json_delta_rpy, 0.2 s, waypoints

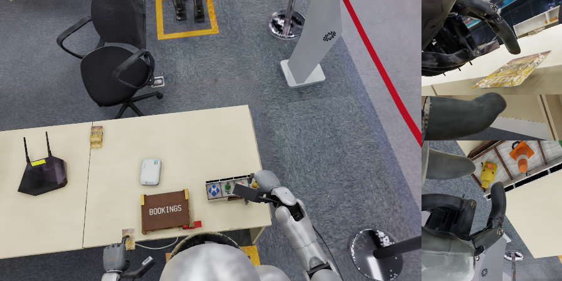R 413 -175 158, -14 31 -94, 91 42 0, 21, tips -44 150 33, -12 171 84, -19 120 31, -40 123 35, -59 115 34. L 248 341 4, 51 3 -86, -86 -5 -51, 49, tips 44 -116 95, 41 -169 121, 16 -111 61, -1 -116 67, -23 -112 66. Camera 35 -6 1305, 46 -1 -89, -6 -100 -2

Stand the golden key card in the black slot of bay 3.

{"right": {"position": {"x": -0.2, "y": -0.5, "z": -0.8}, "rotation": {"roll": -0.1, "pitch": -0.1, "yaw": -0.1}, "grip": 0.39, "thumb": {"thumb_x": 1.4, "thumb_y": 0.7, "thumb_z": 0.0}, "index": {"index_x": 0.3, "index_y": -1.5, "index_z": -0.2}}, "left": {"position": {"x": 5.8, "y": 0.1, "z": 13.9}, "rotation": {"roll": 0.2, "pitch": -0.1, "yaw": 0.1}, "grip": 0.38, "thumb": {"thumb_x": 0.0, "thumb_y": -1.5, "thumb_z": -2.7}, "index": {"index_x": -0.2, "index_y": 7.3, "index_z": -0.2}, "middle": {"middle_x": 0.0, "middle_y": 0.0, "middle_z": -0.1}}}
